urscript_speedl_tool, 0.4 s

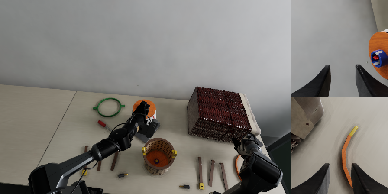R 602 902 361, 36 92 17, 43 0 -90, 26. L 21 587 435, 43 32 84, -23 94 -24, 32. Camera 962, 2 75 66, 100 -3 0

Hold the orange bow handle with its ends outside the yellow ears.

speedl(in_tool([0.001, 0.002, 0.036, 0.01, 0.00, -0.02]), a=5) # right
rq_move(208) # right
speedl(in_tool([0.000, 0.000, 0.000, 0.00, 0.00, 0.01]), a=5) # left
rq_move(176) # left
